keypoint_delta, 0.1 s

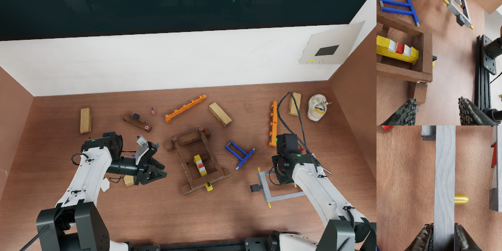R 370 779 227, 35 92 19, 16 14 -98, 14. L -94 671 196, 89 46 0, 28 -54 -79, 37. Camera 865, -1 88 48, 100 1 0

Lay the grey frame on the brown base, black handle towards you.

R462452504447493541442499572 L483480524516458529506495497
